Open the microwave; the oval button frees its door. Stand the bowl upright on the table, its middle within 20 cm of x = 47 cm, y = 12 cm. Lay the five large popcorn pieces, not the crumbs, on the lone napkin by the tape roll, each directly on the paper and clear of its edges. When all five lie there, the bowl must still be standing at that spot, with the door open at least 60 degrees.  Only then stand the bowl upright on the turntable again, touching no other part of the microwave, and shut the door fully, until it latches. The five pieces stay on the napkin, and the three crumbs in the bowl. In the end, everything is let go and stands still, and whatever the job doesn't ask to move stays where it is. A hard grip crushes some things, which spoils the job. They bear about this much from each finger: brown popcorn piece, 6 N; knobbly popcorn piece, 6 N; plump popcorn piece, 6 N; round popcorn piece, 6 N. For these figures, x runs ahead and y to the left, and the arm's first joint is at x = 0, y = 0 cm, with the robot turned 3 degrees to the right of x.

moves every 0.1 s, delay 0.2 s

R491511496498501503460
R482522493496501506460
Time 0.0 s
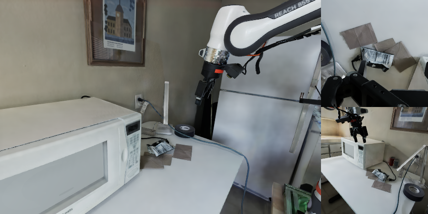C516 R546537412490597523445514418088e643452321

R473533489494502510460
R469539487493502511460
R468542486492503512460
R477530490494502509460
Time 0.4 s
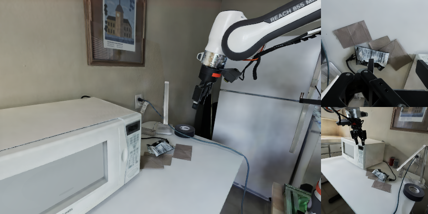C516 R540543410483597519443506418057e641451323

R477529490494502509460
R475528490494502510461
R472533488493502512470
R479526491495501509479
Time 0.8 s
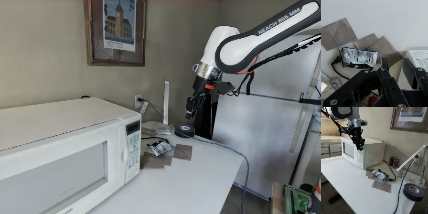C516 R533553407475596513441496420020e636450329

R479529492495500508489
R476530491495501509500
R472534490494501511500
R479528493496500508500
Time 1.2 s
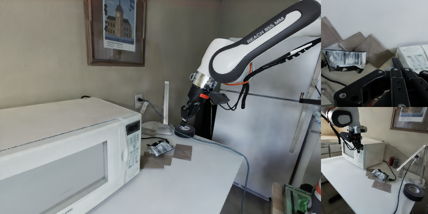C516 R526561403467594508440485421000e631450334

R479530493496500508500
R477530493496501509500
R473533492495501511500
R479526496497500507500
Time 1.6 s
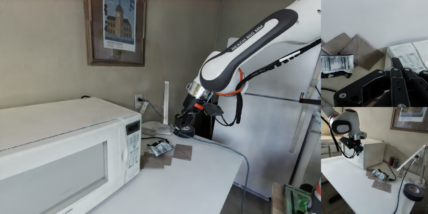C516 R519570399458591502441474424000e624450339

R477528498498500507500
R473529499498501508500
R468532497497501510500
R475526501499501507500
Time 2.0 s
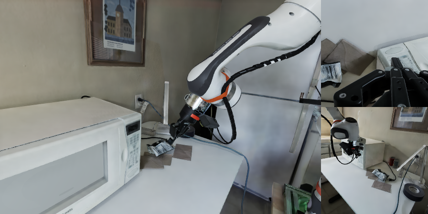C516 R513579395450586497442464427000e614451343

R473529500498500507500
R470530498496500508500
R466533495495501511500
R473526498497500508500
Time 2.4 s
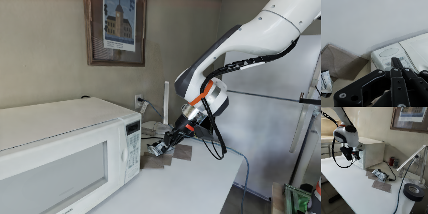C516 R506587393443582494444456430000e602454344

R472528499497500508500
R470530498497501509500
R467533496496501511500
R475527499497501508500
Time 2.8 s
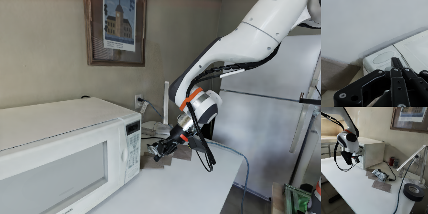C516 R499596390436576490447447434000e591459346

R474530503498501507500
R471531506498501507500
R472527506498501507500
R473529511499501505500
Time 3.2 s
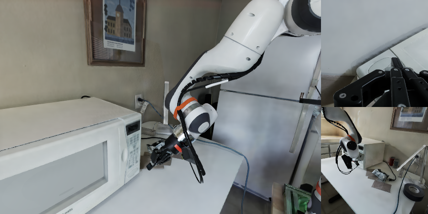C516 R492604388430571488450440437000e582465348

R475528514500500504500
R478523514501500503500
R479518515
R480513515
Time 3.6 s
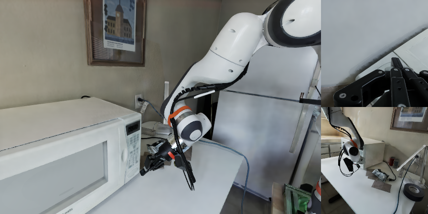C516 R485612390428568486452437438000e574471350

R484507512
R485503512
R487501511
R488500510
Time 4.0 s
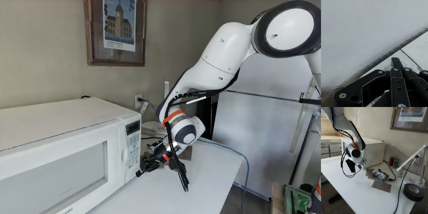C516 R481615392428568487453438437000e570476352

R491500508
R492501507
R492501506
R491501508
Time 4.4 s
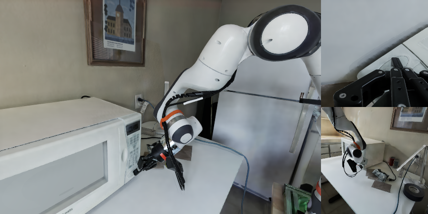C516 R479615394427567488453438437000e568477352

R489500509
R490500509
R491499508
R492499508
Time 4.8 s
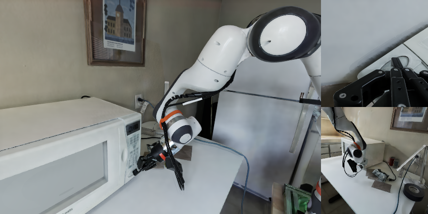C516 R478616395427568487453438437000e568478352

R492498508
R492498508
R492498508
R492498508
R492498508
R490498509
R488497511
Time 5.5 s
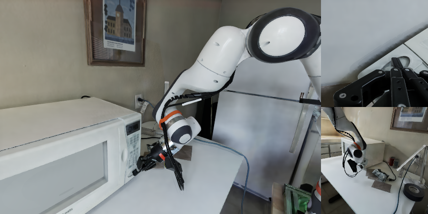C516 R478616395428568487453438437000e568478353

R486497513
R485496514
R485495513
R486493513
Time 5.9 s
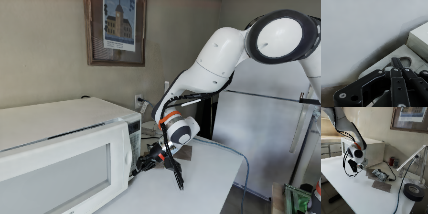C516 R477617395428568486453438437000e567479353

R487492512
R487492512
R487492512
R487492512
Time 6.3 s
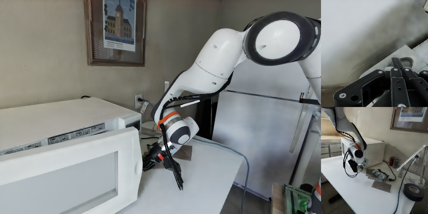C516 R477617395428568486453438437000e567479353

R487492512
R487492512
R487492512
R487492512
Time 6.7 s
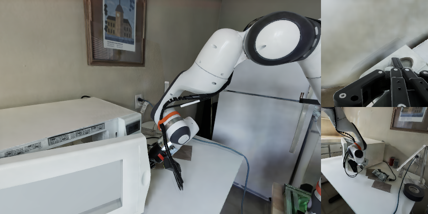C516 R477617395428568486453438437000e567479353

R487492512
R487492512
R487492512
R487492512
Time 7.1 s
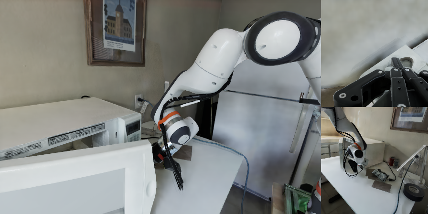C516 R477617395428568486453438437000e567479353

R487492512
R487492512
R487492512
R487492512
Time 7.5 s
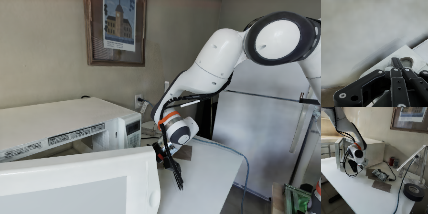C516 R477617395428568486453438437000e567479353

R487492512
R487492512
R487492512
R487492512
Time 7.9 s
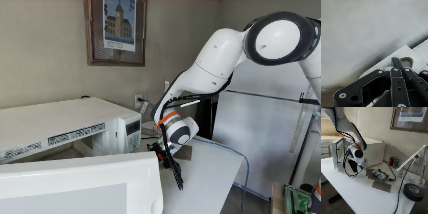C516 R477617395428568486453438437000e567479353

R487492512
R487492512
R487492512
R487492512
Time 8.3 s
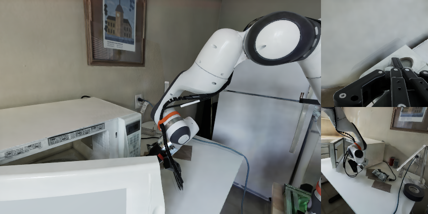C516 R477617395428568486453438437000e567479353

R487492512
R487492512
R487492512
R487492512
